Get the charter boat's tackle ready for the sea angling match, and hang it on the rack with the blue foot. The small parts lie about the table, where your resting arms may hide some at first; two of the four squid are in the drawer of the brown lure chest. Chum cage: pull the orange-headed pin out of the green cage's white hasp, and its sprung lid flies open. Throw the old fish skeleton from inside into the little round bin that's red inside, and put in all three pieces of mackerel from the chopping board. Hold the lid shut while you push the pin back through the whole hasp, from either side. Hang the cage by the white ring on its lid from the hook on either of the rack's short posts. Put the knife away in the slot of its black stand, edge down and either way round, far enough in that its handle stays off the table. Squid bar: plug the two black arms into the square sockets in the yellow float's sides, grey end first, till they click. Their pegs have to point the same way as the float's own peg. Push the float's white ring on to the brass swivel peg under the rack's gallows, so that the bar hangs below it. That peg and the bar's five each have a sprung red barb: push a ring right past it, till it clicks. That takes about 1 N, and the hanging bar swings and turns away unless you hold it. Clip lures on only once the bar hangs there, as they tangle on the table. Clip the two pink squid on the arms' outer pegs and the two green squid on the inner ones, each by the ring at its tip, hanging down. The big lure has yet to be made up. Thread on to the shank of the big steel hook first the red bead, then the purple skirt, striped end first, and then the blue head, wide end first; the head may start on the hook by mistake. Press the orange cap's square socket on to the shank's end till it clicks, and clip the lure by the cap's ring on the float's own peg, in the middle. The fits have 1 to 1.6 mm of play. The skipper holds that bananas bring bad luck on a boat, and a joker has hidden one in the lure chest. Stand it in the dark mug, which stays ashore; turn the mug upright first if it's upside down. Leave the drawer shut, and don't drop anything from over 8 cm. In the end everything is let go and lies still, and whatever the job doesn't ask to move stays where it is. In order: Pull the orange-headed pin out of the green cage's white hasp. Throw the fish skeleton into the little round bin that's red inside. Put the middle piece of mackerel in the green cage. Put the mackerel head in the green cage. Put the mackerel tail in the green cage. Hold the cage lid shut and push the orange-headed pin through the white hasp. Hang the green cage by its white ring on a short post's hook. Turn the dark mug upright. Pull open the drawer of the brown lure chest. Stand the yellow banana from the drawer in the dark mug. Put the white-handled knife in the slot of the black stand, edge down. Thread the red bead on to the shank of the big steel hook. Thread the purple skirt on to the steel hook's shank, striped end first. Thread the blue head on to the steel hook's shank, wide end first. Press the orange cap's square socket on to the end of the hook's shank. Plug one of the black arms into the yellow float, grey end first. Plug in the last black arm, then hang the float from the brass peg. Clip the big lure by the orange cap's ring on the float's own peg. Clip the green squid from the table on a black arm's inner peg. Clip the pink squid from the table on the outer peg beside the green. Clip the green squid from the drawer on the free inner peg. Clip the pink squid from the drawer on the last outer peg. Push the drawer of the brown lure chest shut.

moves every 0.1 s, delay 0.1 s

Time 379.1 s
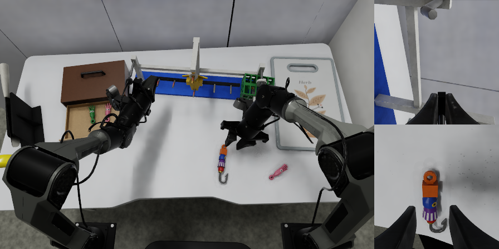C566 R526693316463591481593534483031 L466669363534517592498402519007

R498499498
hold
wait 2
R496506497
R493513496
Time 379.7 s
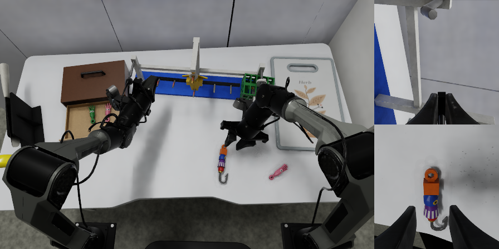C566 R526693316463591480592534482031 L466669363534517592498402519007

R490521494
R488528493
R489527495501500500500
R491523496
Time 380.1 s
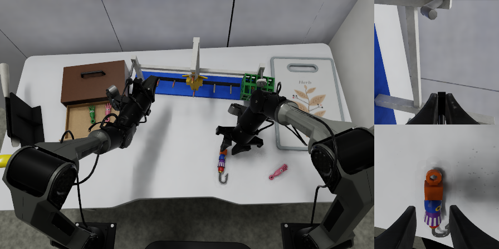C566 R523699314463590478592534483031 L466669363534517592498402519007

R494518498
R496515498
R498510499
R499506499
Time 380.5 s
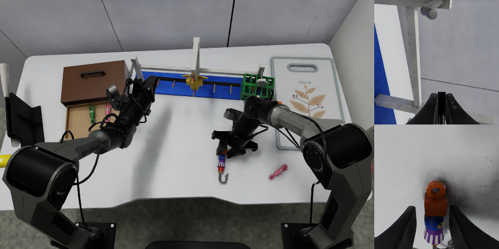C566 R520704313463590479592534483031 L466669363534517592498402519007

R501504500501500500469
R501504500501500500469
R501503500501500500481
R502503500501501500481
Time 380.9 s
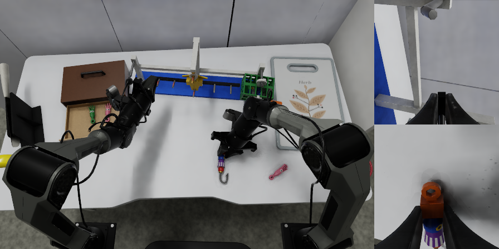C566 R520705313462590479592535484019 L466669363534517592498402519007

R502503500501501499481
R502503500
R502503500
R502500500
R502496500
R502496499
R502497500
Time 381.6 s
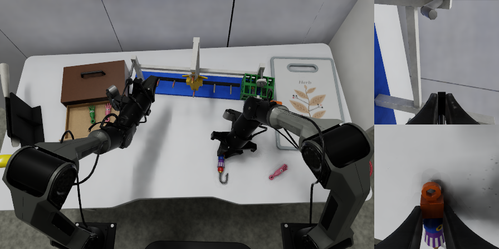C566 R519704313462590479592535483019 L466669363534517592498402519007

R502498500
R502498500
R502498500
R502498500
R502498500
R502498500
R502499500
